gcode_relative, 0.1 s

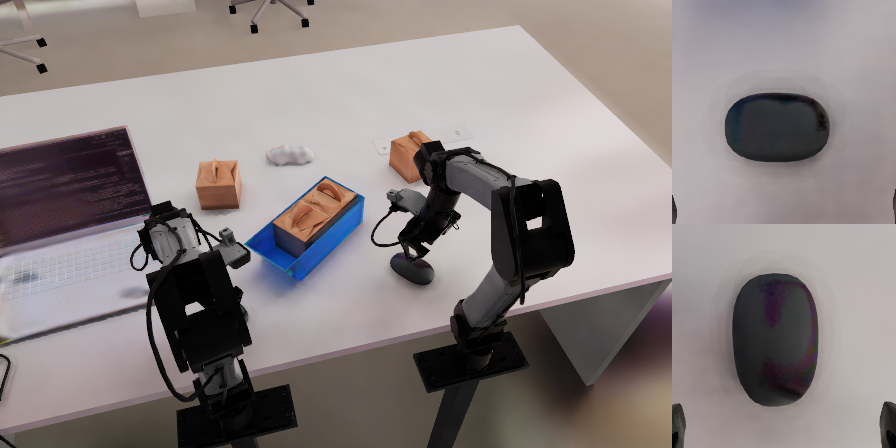R 239 -210 99, 13 10 -99, 58 -81 -1, 93. L 215 227 93, 14 -25 -96, -84 -54 2, 97. Camera -430 149 938, 67 -17 -73, -25 -97 -1

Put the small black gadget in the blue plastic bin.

T1 G91 G1 X0.0 Y0.0 Z0.0 A0.0 B0.0 C0.0 S92.4
T2 G91 G1 X2.0 Y-2.2 Z-13.5 A-0.1 B0.3 C-0.4 S98.2
